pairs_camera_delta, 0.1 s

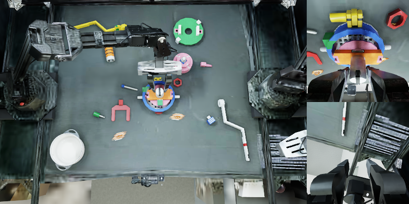R 416 148 800, -2 41 91, 96 -24 13, 30. L 23 -45 941, 3 69 73, 100 -2 -3, 29. Camera 990, 0 -24 -97

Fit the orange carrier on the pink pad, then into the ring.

R: position x=+0 y=+0 z=+0 grip=+1 | L: position x=-3 y=+5 z=+17 rotation rx=-0.3 ry=-1.2 rz=+0.8 grip=-29
